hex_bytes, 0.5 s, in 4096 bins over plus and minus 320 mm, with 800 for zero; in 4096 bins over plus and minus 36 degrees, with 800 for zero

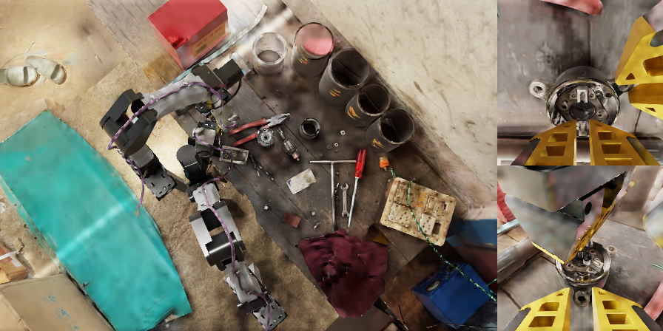R -114 1265 294, 24 34 91, 97 0 -26, 14. L -108 1255 348, -1 100 0, -78 0 -63, 6. Camera 1301, 0 99 13, 100 0 0

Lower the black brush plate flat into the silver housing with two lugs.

800800800800800800EC78058028027FE800810C4E
